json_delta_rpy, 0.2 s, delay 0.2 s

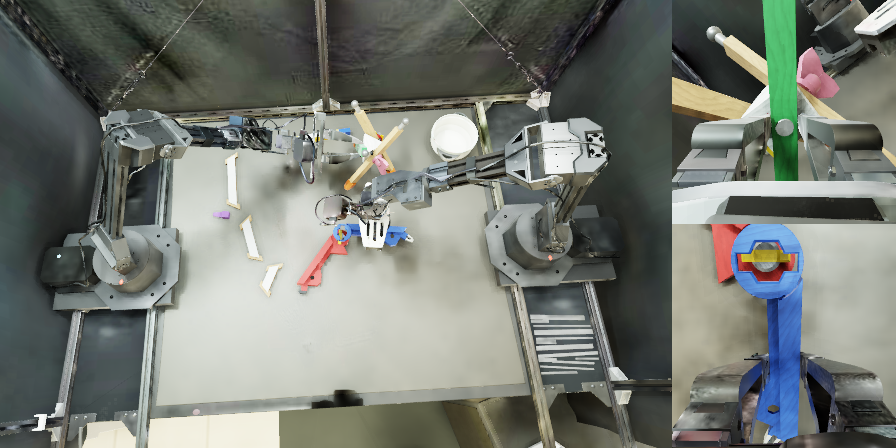R 53 -97 41, 0 2 -100, 99 -12 0, 23. L 227 -69 136, -15 -99 -5, -79 15 -60, 20. Camera -283 1 1022, 34 -1 -94, -5 -100 -1

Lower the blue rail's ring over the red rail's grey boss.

{"right": {"grip": 0.00}, "left": {"position": {"x": -0.9, "y": -4.5, "z": -8.5}, "grip": 0.00}}
